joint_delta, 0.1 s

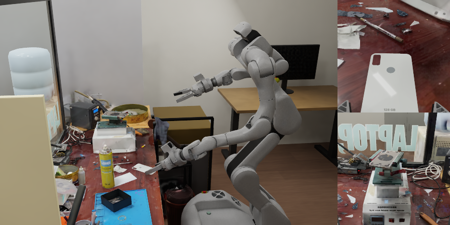R joints -129 4 9 -164 4 -17 7, 336 -263 319, 93 -1 -37, 0 -100 2, 119. L joints 64 3 -1 -94 19 18 -40, 517 86 16, 65 -50 -58, -61 -79 0, 88. Camera 603 1721 949, -10 -93 -34, -99 11 0

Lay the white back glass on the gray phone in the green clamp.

R500500500500500500500499 L500497500500500502505493
